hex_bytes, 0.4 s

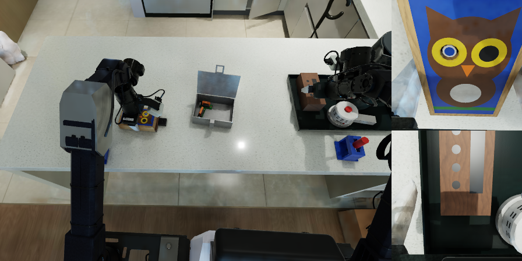R 416 607 438, 1 86 51, 100 0 -1, 97. L -197 670 367, 0 100 -1, -10 -1 -99, 76. Camera 691, 0 90 43, 100 0 0

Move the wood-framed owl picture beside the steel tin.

8008008008007F97FF0069C98F370A8038177DCA60
